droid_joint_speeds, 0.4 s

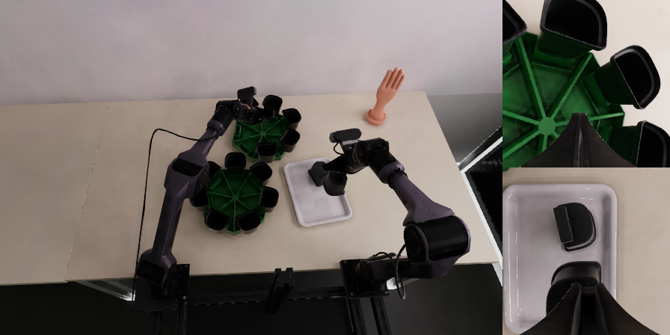R joints 12 85 -56 0 51 0, 303 -243 177, 31 6 -95, 18 -98 0, 11. L joints -26 141 -129 -21 45 -5, 554 -3 123, 44 -51 -74, -27 -86 43, 0. Camera -178 41 1010, 50 0 -86, -1 -100 -1

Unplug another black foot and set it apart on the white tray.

[0.00, 0.14, 0.26, 0.00, -0.40, 0.00, 1.00, 0.00, 0.00, 0.00, 0.00, 0.00, 0.00, 1.00]
